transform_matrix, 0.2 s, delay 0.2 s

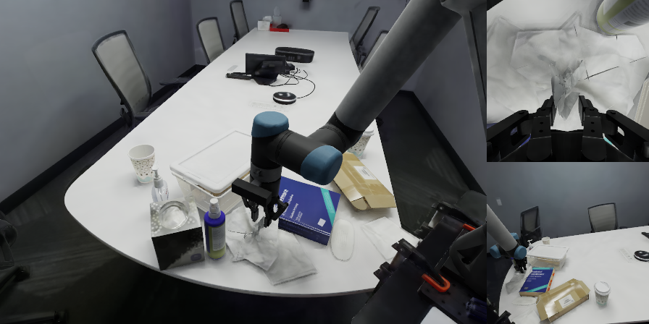R 434 195 69, -1 0 -100, 95 31 -1, 29. Camera 87 563 619, 62 -53 -59, -63 -77 3
matrix: -0.313 0.950 -0.008 0.434 0.950 0.313 -0.001 0.195 0.002 -0.008 -1.000 0.069; gripper: 0.029

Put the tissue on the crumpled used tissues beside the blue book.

matrix: -0.313 0.950 0.002 0.435 0.950 0.313 -0.004 0.195 -0.004 0.000 -1.000 0.073; gripper: 0.085
